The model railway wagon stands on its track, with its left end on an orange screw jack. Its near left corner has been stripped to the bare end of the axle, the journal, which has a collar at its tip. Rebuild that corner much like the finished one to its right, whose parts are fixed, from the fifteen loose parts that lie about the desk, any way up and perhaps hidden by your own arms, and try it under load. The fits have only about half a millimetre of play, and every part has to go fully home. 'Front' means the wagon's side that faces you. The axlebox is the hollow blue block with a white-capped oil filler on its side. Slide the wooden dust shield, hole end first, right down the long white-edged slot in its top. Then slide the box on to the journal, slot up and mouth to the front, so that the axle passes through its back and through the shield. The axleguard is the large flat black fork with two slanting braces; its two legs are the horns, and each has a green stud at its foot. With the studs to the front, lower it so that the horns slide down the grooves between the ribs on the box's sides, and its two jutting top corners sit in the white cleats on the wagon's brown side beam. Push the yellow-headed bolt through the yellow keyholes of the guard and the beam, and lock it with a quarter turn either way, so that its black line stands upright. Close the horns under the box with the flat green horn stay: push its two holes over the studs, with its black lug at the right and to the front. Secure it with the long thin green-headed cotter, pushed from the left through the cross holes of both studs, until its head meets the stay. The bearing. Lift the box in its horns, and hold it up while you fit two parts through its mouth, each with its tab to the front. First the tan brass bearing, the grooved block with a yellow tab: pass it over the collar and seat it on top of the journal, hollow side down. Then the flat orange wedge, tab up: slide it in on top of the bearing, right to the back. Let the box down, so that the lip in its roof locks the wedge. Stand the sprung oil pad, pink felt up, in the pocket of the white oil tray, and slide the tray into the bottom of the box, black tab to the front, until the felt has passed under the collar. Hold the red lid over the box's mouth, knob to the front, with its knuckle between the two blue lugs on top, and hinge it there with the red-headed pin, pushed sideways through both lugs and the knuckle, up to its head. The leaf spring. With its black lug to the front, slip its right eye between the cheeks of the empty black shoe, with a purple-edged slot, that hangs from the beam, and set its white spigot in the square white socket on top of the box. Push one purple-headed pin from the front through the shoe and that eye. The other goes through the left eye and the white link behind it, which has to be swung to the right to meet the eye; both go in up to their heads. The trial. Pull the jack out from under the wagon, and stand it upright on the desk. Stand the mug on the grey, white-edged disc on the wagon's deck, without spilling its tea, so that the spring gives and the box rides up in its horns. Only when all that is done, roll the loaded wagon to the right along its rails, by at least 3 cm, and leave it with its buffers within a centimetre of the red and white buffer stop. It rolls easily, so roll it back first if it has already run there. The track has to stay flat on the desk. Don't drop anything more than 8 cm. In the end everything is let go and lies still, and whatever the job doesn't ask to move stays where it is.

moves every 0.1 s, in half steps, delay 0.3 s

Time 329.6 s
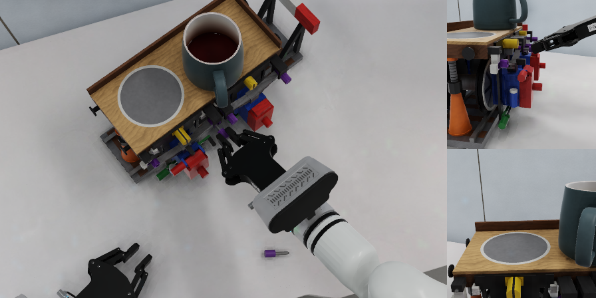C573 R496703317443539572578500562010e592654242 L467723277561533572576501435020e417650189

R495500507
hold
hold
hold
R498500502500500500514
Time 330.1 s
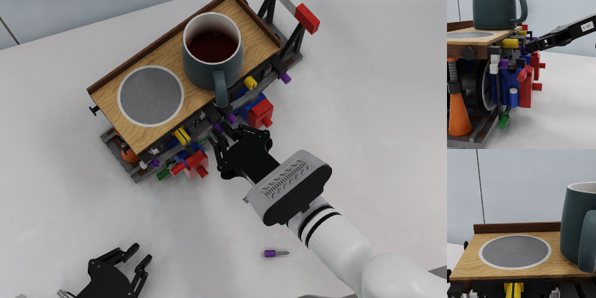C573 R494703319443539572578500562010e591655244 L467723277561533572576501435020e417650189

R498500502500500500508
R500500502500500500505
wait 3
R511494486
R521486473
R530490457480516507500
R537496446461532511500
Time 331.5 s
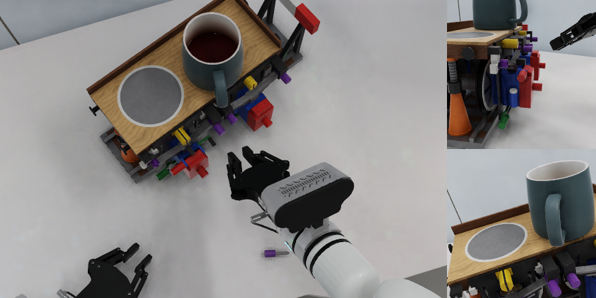C573 R502702308458556571591523536018e589656239 L467723277561533572576501435020e417650189

R494514436440574517500e417474621
R498508445450572509500e423454630
R501504449455572504500
R505508450456572498500
R504510444458576496500
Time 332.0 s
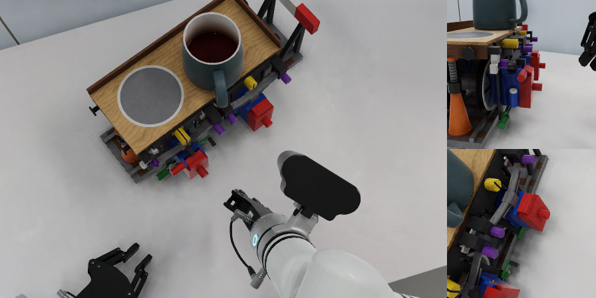C573 R504708292485588546578539451018e564658246 L467723277561533572576501435020e417650189

R502508454467566494500
R503508460471554495500
R504506470478540496500
R504504478485530495500e491482517
R500502488492516497500e495488513
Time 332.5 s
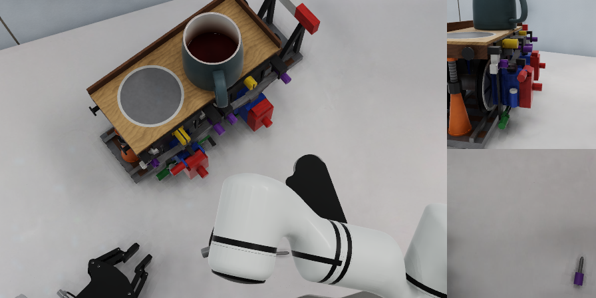C573 R506711280506599515530512406018e549648261 L467723277561533572576501435020e417650189

hold
hold
hold
hold
R512520502500502502511
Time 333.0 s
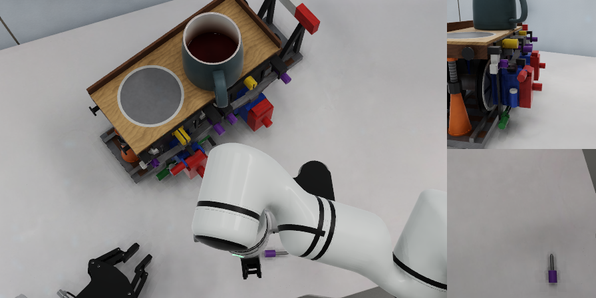C573 R507712276511599501508500400018e547645264 L467723277561533572576501435020e417650189

R524540504500502502511
R534556504498502500508
R534564504e544510504
R524554502e534500512
R513538505500504500500
R504528503
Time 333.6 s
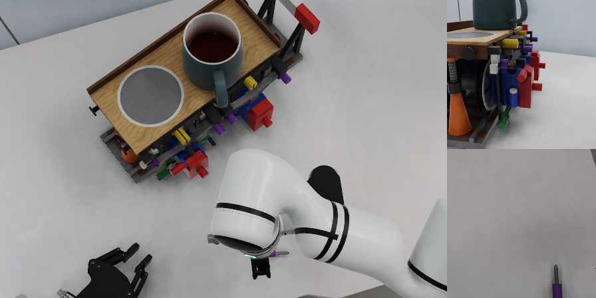C573 R510719276510600501508500400028e551648263 L467723277561533572576501435020e417650189

R504524501
R500522498e507488516
R500522498e508486522
R501510506
R501502504
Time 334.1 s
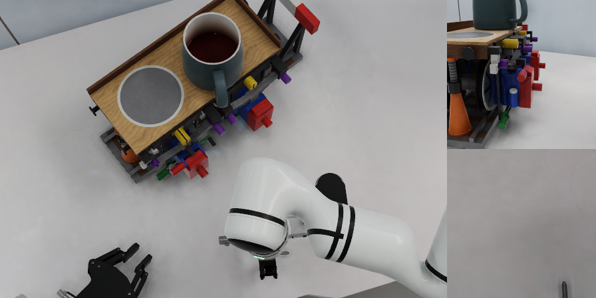C573 R513729277510599500506500400029e556649263 L467723277561533572576501435020e417650189

hold
hold
R500502500500500500472 L495490515498504500480
R500504500500500500472 L491478529498506500480
R500504500500500500484 L482460554499512504490
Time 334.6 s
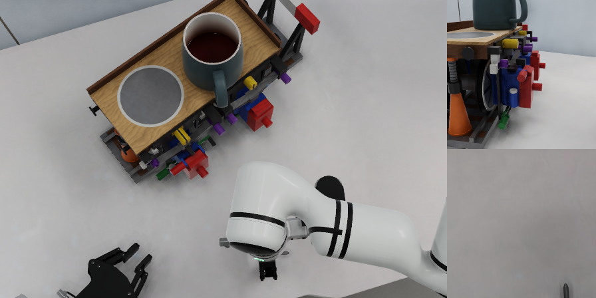C573 R514732277510599500506500400029e557647266 L467723277561533572576501435020e417650189

R500502500500500500491e503486517 L475452569497518506500
R500502500500500500491e504482521 L471442580499520506500
R500502502500500500491 L471442578499520506500
R500482502 L490456567499516506500
R500462500 L506468558501510504500
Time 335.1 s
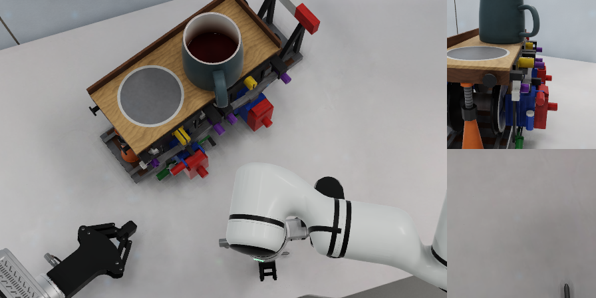C573 R514732276510599500506500400010e557645268 L464714288568535565570499428000e411644201

R486438510502470502491e498464534 L520484536502506502500
R472426517504442503491e490448545 L526494523
R456430530508414503491 L519502510
R447442533508396503491 L508502501
R441450534509394504491
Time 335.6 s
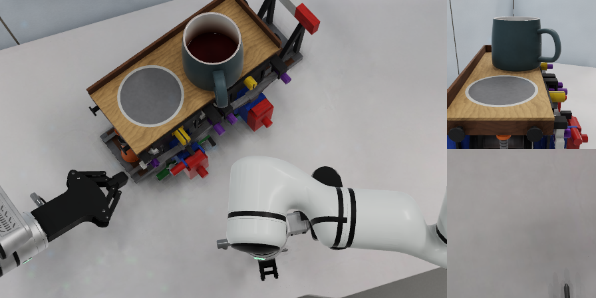C573 R512723277509600502521500402010e557640273 L463706302572538558563500422000e410638217

R441456534510394502491
R441464532512392500491
R441468534514394501491
R442474530514396499491
R442480530517398497491e487478506
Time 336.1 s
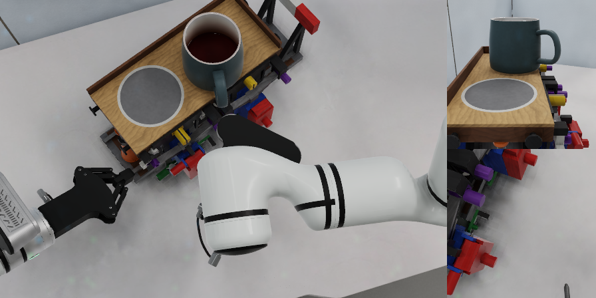C573 R498710284499599513593506463010e551627281 L465706303572537558562500422000e411638218

R447488531515414497491e488488500
R452494530513428498491
R460496527508458499491
R470498531504488501491
R483500517
